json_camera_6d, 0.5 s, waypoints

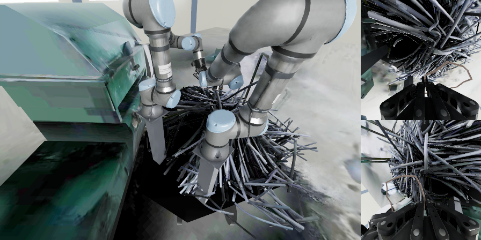R 238 -221 1036, -10 35 93, -14 92 -36, 5. L 172 -278 1095, 23 91 34, 96 -27 10, 5. Camera 846, 0 -76 -65
{"right": {"position": [0.238, -0.221, 1.036], "rotation": [0.985, 0.167, 0.044, -0.140, 0.922, -0.360], "gripper": 0.005}, "left": {"position": [0.172, -0.278, 1.095], "rotation": [-0.185, -0.304, 0.935, 0.957, -0.274, 0.100], "gripper": 0.005}}

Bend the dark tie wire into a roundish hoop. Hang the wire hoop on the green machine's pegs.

{"right": {"position": [0.239, -0.221, 1.036], "rotation": [0.985, 0.168, 0.041, -0.142, 0.922, -0.361], "gripper": 0.024}, "left": {"position": [0.172, -0.278, 1.095], "rotation": [-0.187, -0.304, 0.934, 0.956, -0.275, 0.102], "gripper": 0.000}}
